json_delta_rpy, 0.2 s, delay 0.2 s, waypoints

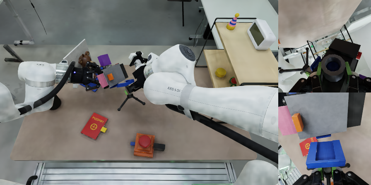R 426 35 215, 12 56 -82, 67 -66 -35, 19. L 511 151 202, 19 -90 -38, 94 5 35, 47. Camera -2 3 879, 53 -2 -85, 0 -100 2

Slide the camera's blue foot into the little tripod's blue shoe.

{"right": {"position": {"x": 2.3, "y": 1.8, "z": -7.9}, "rotation": {"roll": 2.1, "pitch": 3.5, "yaw": 6.5}, "grip": 0.00}, "left": {"position": {"x": -0.2, "y": -0.2, "z": -0.1}, "rotation": {"roll": 0.1, "pitch": -0.2, "yaw": 0.6}, "grip": 0.08}}
